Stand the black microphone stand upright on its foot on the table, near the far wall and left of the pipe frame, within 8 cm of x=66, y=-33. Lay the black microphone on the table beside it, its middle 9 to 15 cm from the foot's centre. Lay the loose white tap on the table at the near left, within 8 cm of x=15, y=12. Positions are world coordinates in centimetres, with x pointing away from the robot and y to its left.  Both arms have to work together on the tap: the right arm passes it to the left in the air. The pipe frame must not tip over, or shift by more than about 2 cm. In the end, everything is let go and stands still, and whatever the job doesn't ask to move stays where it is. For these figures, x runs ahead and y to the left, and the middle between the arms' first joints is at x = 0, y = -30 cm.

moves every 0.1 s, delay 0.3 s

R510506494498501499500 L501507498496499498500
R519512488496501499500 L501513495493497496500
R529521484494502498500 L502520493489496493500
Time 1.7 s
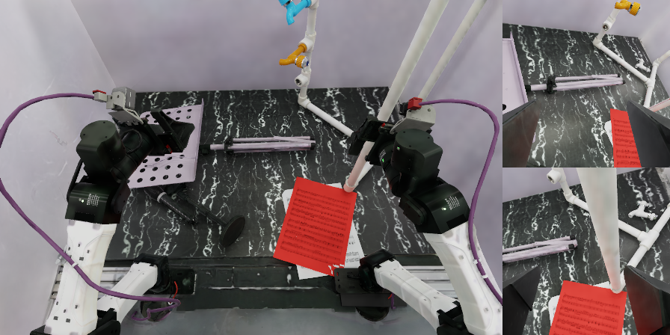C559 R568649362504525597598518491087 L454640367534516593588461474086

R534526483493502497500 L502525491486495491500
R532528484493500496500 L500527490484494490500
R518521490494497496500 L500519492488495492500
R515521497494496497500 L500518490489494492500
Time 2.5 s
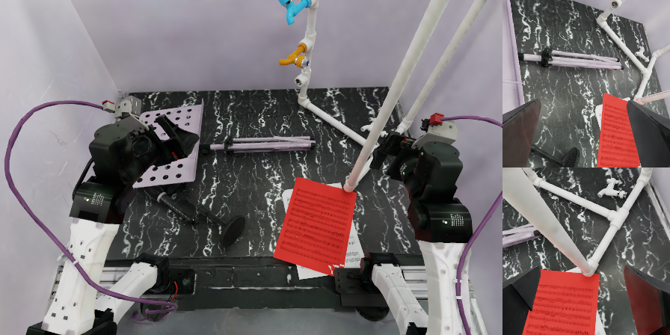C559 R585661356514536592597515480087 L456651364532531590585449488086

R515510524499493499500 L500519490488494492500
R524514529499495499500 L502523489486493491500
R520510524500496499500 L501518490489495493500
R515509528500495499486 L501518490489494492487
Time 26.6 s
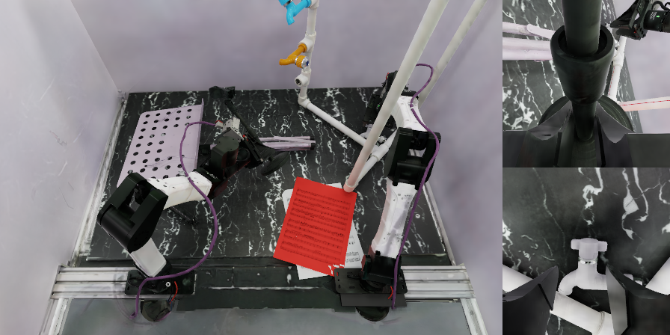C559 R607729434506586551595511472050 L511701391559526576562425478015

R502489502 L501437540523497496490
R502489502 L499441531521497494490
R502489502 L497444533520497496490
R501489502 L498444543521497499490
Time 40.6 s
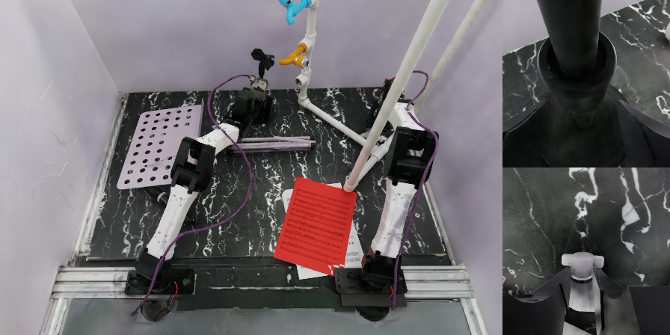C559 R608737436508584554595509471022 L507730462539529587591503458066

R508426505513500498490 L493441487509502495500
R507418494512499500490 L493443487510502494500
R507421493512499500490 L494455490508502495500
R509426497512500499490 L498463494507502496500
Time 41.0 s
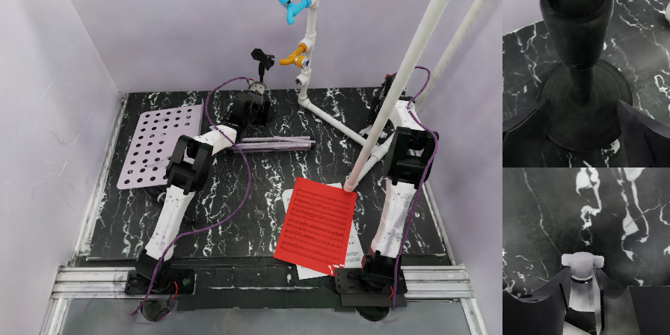C559 R609733439508582557595510472022 L505729456539533586591503458066

R507430492511499499490 L500465493507504496500
R503437481508498501490 L498466487506505496500
R501433470507497503490 L496462482506505495500
R502427463507497503490 L495454482508506494500
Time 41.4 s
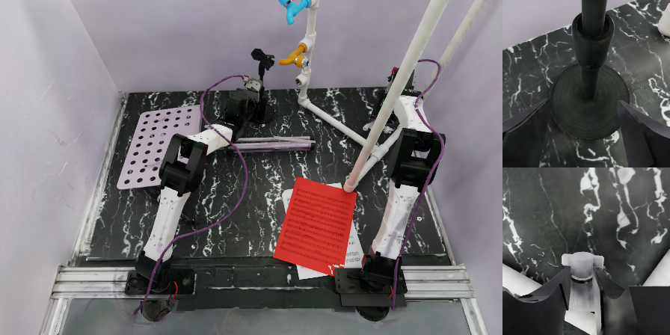C559 R609723437506580560595514473022 L502723454539529587591503459066

R503434472508498501490 L498453488509505494500
R502446481508498500490 L501457492509505494500
R499456475506497501490 L500462490508505494500
R496460464503497502490 L497467484506506494500
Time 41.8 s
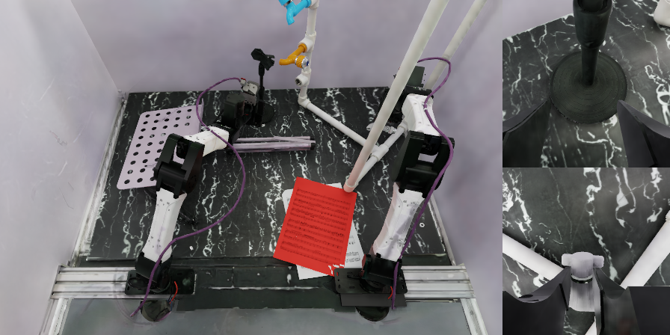C559 R609714430501580560595519474022 L500722450541530586590502457066

R497454453503497503490 L494466480505507494500
R500448462506497501490 L496462484507506494500
R500446462508497501490 L497457485508506493500
R498451460507496501490 L498458482508507493500
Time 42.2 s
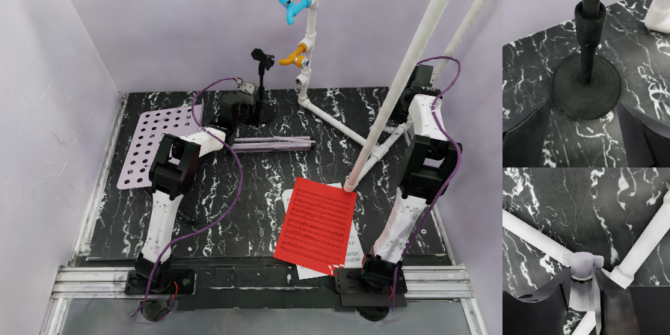C559 R608710423497580559594522475022 L499719447544528586589500455066

R495459452504496502490 L497462478507508493500
R496464460504497501490 L497466482507507494500
R495464459504497501490 L496465483507506494500
R493466456504496501490 L496466481507506494500
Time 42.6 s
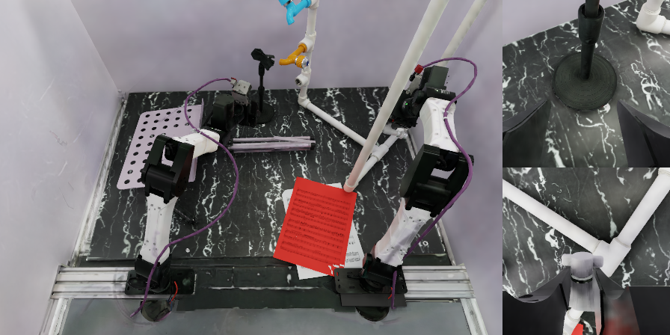C559 R608701413493579560594526477022 L496715443547525585588497452066

R492467449503496502490 L495468477506507494500
R494469457504497501490 L496468481507506495500
R492469457505497501490 L496467482507506495500
R489472456504496501490 L496469480507506495500
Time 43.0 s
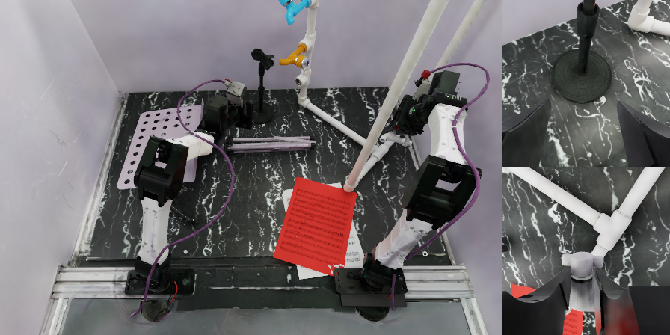C559 R607696402489580559593529478022 L494712439550523583586494450066

R486475449503496502490 L494471476506507495500
R488475457503496502490 L495473480506506495500
R485476457504496502490 L495472480506506495493
R482478456504496503490 L495473479506506495493
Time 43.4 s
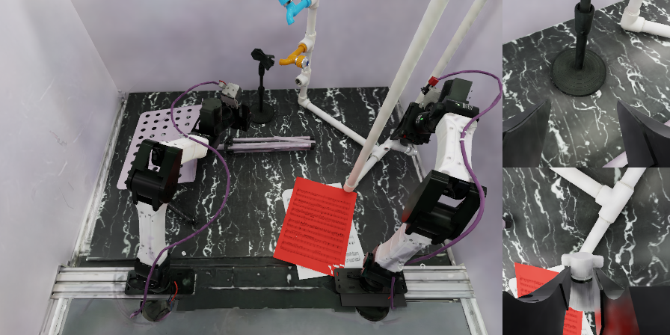C559 R606692391486580559592532478022 L491709435553521582585492447066

R478481450503496504490 L494475475506507495495
R482481458503496503490 L496475479506506496500
R478479460504496503490 L495474480506506495492
R474482460504495504490 L495475478506507495492
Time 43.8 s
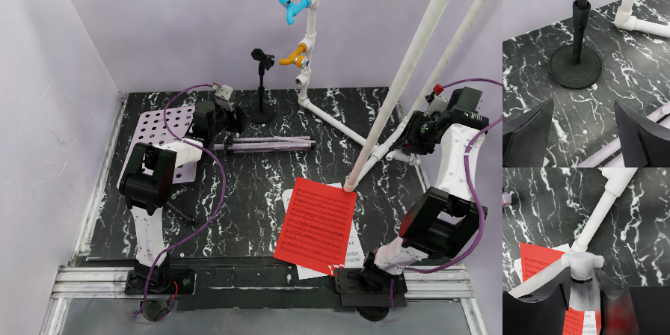C559 R603688380482579558591535480022 L489706430556519581583490445060

R470484454504495505490 L493477474505507495494
R475485460504496504490 L495478478505506496500
R472483462505496505490 L496477478506506496492
R467485464504495506490 L497477477506507496492
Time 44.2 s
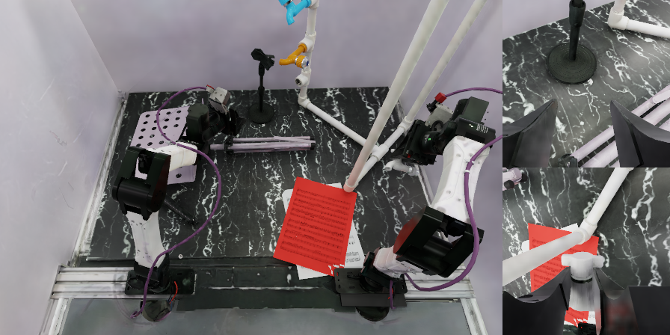C559 R598685370478578558590539482022 L486704426558517579581488443052

R462486460504495508490 L495480473506507496495
R468487466504495506490 L496480478506506496500
R465486467504495507490 L496479477506506496500
R462487468504495508490 L497480476506506496500
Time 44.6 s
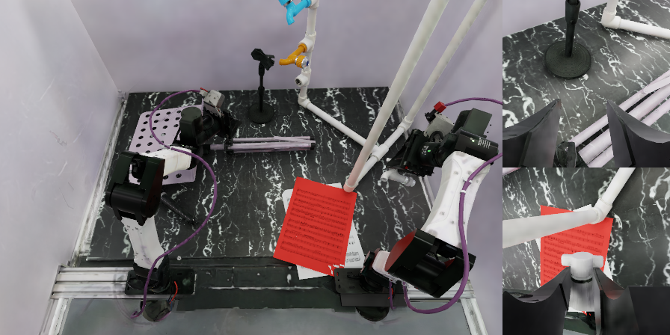C559 R591681360473576559589543485022 L483702421561515578579486441044

R457488466503494510490 L495481472505506496500
R462489470503495509490 L496482477505506497500
R458488471503494511490 L497481477506506497500
R456489472502494513490 L497482475506506497500
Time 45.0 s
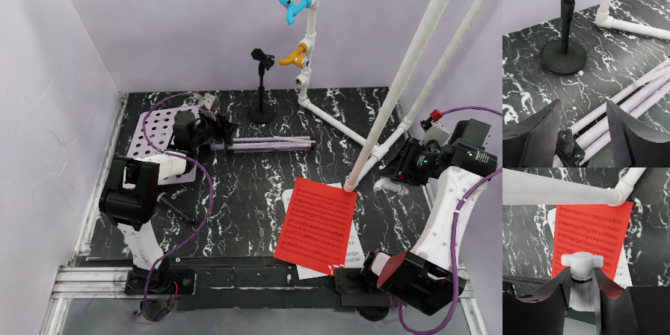C559 R583678352468573560587548488022 L481700417563512577578484439044

R451490469501493514490 L496485471505506496500
R459490474501494512490 L498485475505506497500
R458489476500493513490 L498483476505506497500
R456490478498493514490 L498484474505506497500
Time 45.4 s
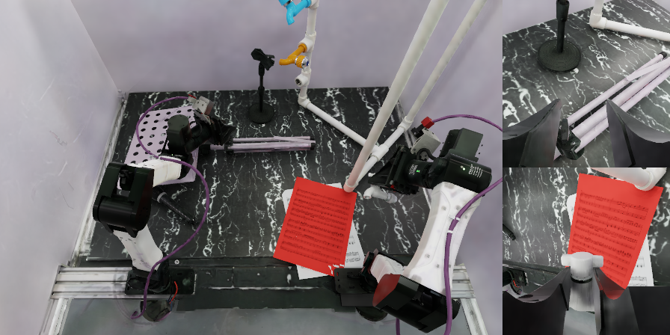C559 R573676345459569560583555494022 L479698412565510575576483437044

R450491478497491516490 L496486470505506496500
R462492483498494513490 L497487475505505497500
R463489492499495514490 L499486475505505497500
R461486498499495515490 L500486473505506497500
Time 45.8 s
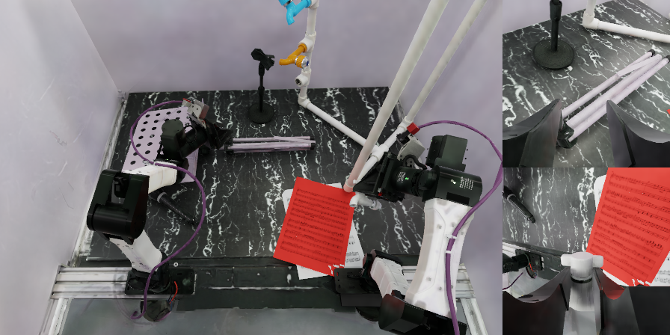C559 R561673339448565555578563500022 L477696407567507574574482435044

R454487500498493516490 L500487469505506497500
R453484506497494516490 L499486469505506497500
R455482513497497516490 L499485469506505497500
R455481518497498516490 L499487469505505497500
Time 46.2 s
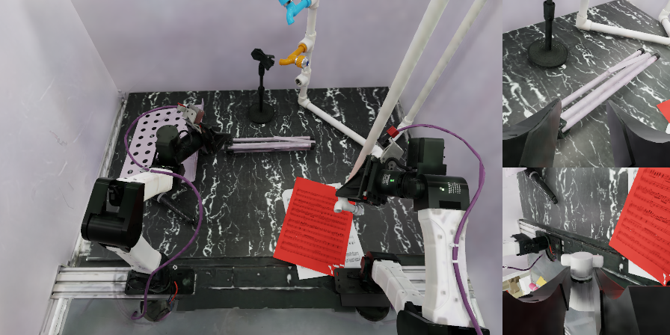C559 R549672336435561546570571504022 L476693402569504573572481433044

R467485517499500513490 L500490474505505497500
R467484518499501512490 L501490475505504497500
R466482519500500513490 L502491475505504497500
R459480519500498514490 L503491471504504497500
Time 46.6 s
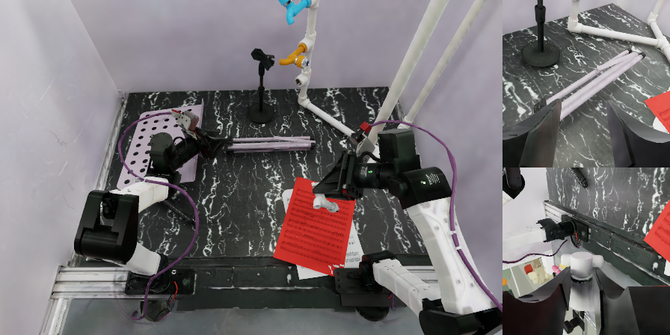C559 R534670337424555534559581503022 L474690395570500571570481431044

R468481516501499513490 L503490475505504497500
R469481518501499513490 L504490474505503497500
R467480520501499514490 L505492473504503497500
R461480522500496515490 L505493470504503496500
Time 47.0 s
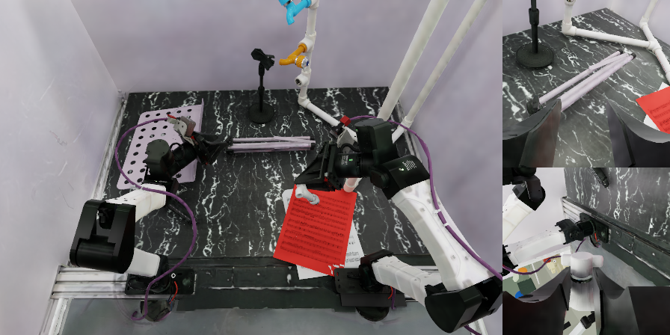C559 R524669343418550528552586497022 L474688390571497571569480430044

R468480517501496514490 L504492476504503497500
R469475518502496515490 L506492476505503496500
R469469519504496517490 L508493475504502496500
R464467522503495518490 L509494471504502495500
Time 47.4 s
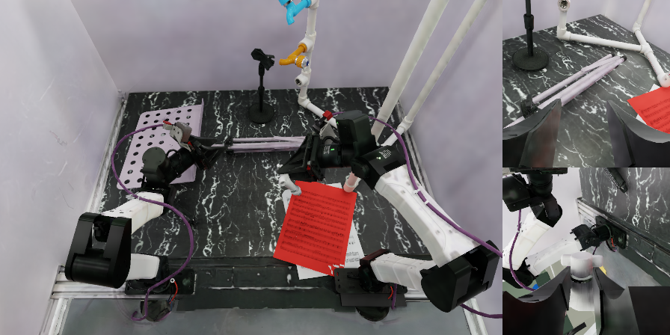C559 R514670350414546524545589491022 L474685384571492570568480429044

R470467518504495516490 L507492476504501496500
R471461520505495516490 L505491479505500495500
R470456521507495518490 L505493479504499495500
R466455525506494519490 L506494476504499494500
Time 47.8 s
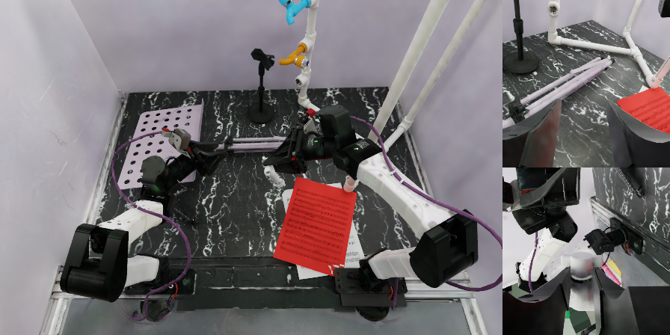C559 R504673358411541519538591485022 L476683378572488568566479427044

R472461518506494517490 L505494480503499495500
R473462518505494516490 L504491481504499494500
R474458517505494516490 L504493483503498494500
R473455519506493517490 L505495481503499494500
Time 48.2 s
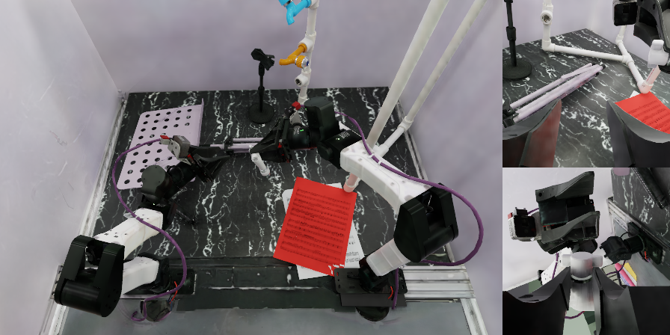C559 R496672367407532515529594481022 L477680373571483568565479427044

R476458516506493516490 L504495483503499495500
R483461508506495513490 L502496487503498496500
R487461504506495512490 L501498489502498496500
R488459501507495511490 L502499490502499497500
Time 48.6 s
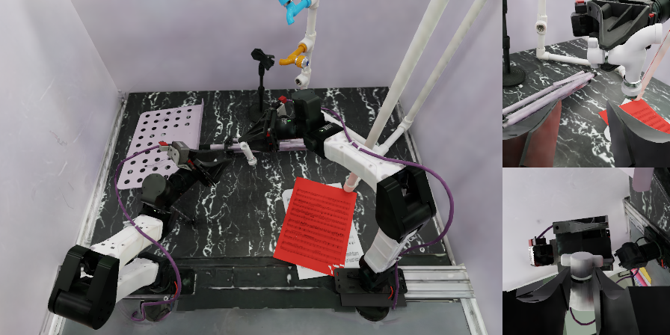C559 R488672375404524511522595478021 L479677369570477568564478426044

R489459502508495511490 L501500491501499497500
R490463501507496510490 L501500491
R492465499507496509490 L501501490
R492465499507497508490 L502502490501500498500
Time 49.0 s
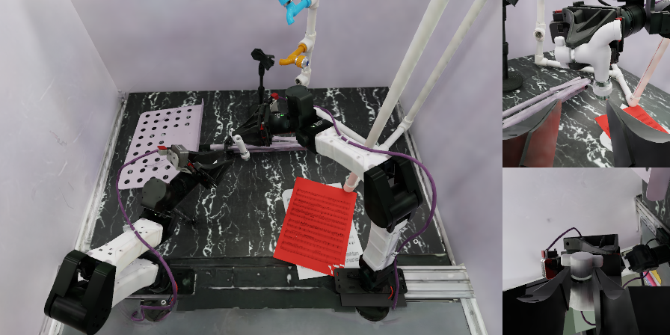C559 R483671380402519508517595475021 L480675367568474568564477427044

R492464499507497508490 L502504491
R493464499507497508490 L502506492500500499500
R495466497507497508490 L501505493
R497468495508497507490 L500506493
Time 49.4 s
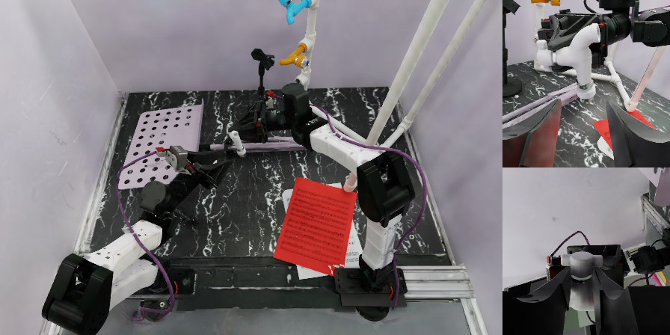C559 R481670382401516506514595474021 L480673365567471568564477427044

R498468493508498506490 L500506494
R499467493509498506490 L500505493
R499466493509498506490 L501504493
R499466493509498506490 L501505493
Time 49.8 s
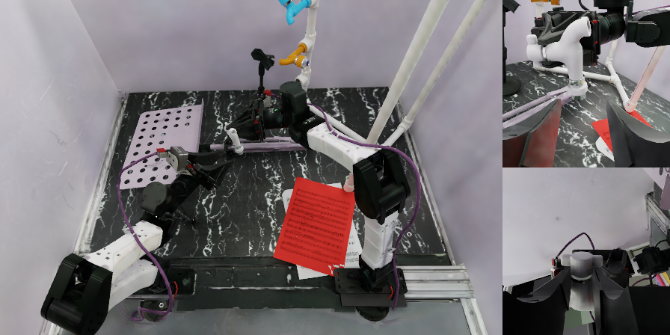C559 R480670383401515505513595473021 L481673365567471569564476427044

R499467493509499506490 L501505493
R499468493509499506490 L500505494
R499468493508499506490 L500505494
R499468493508499506490 L500505494
R500469493508499506490 L500505494
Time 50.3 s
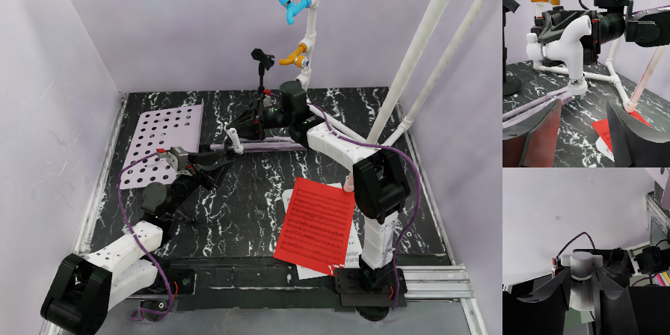C559 R479670383401514504513596473021 L481673365566471569565476427044

R500469493508499505490 L500505494
R500470493508499505490 L501504494
R500470493508499505490 L501501496
R500470493508499505490 L501499497
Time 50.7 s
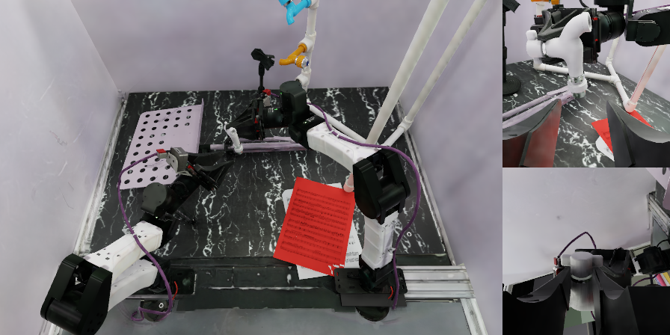C559 R479669383401514504512596473021 L480674365566471569565476428044

R500470493508499505490
R500470493508499505490
R500470493508499505490
R500471493508499505490
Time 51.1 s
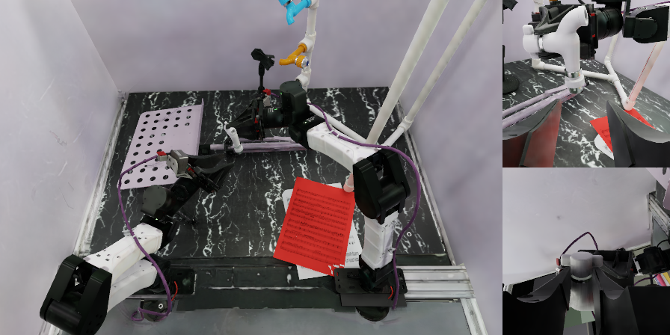C559 R479669383401514504512596473021 L481674364567471568564476427044

R500473493508499505490
R502477494506499504490
R503481494504499503490
R503481495504500502490
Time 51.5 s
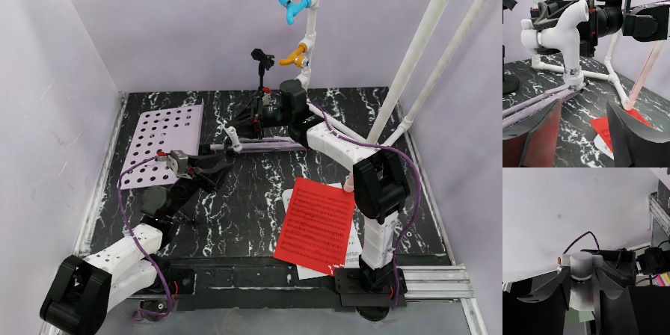C559 R479667383401512504511596476021 L481674363567470568564476427044

R503482495504500502490
R503482495504500502490
R503483495504500502490
R503484495503500502490
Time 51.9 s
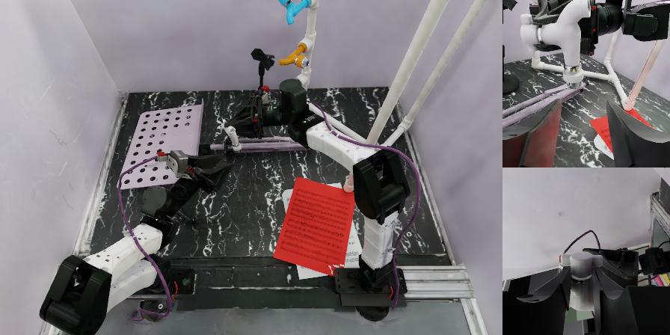C559 R478666383401511504510597477021 L481674363567470568564476427044

R503484495503500502490 L507500510500500500509
R503484495503500502490 L513499517499499499509
R503484495503500502490 L514499520499499500506
R503484495503500502490 L514492521
R503485495503500502490 L510483518503498498500
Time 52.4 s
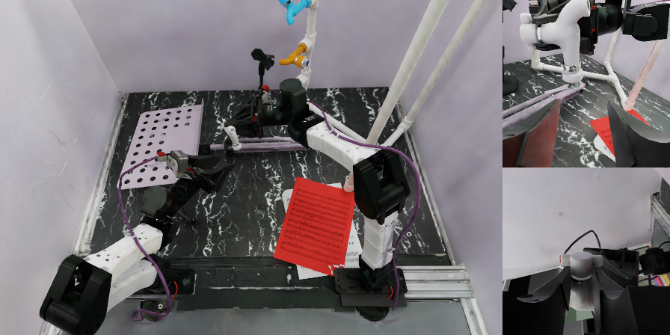C559 R478666383401511504510597477021 L481675364567470568564476427050

R502488497503500502490 L510478516505499498500
R501494499 L509484515504499499500
L508487514503499499500
R500503501 L506488511503499500500
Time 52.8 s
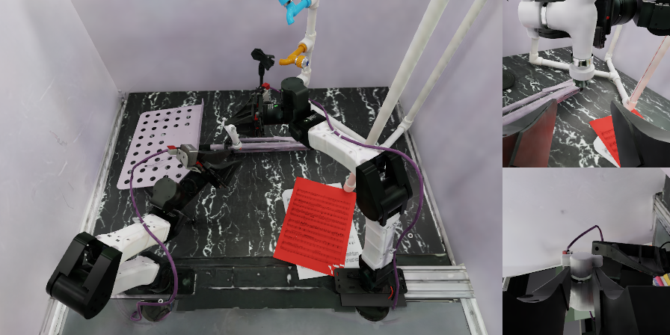C559 R479663382401509504508598480021 L486677369567473569564473428053

R500503501 L506488510503499500500
R500503501 L506488510503499500500
R500503501 L508489511
R499503501 L507491511
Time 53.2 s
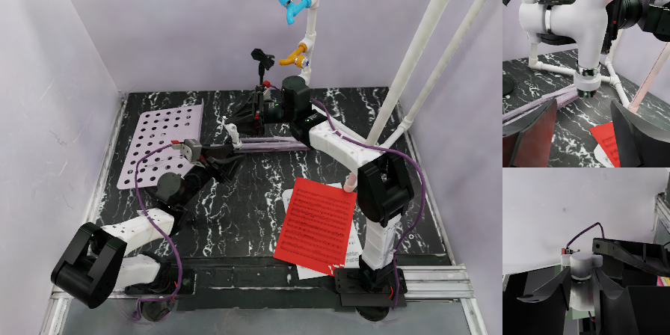C559 R479661381400508504508598481021 L488675371567473569564473428053

R500503501 L505491509
R500503501 L503492507
R500503501 L502493506
R500503501 L502492505
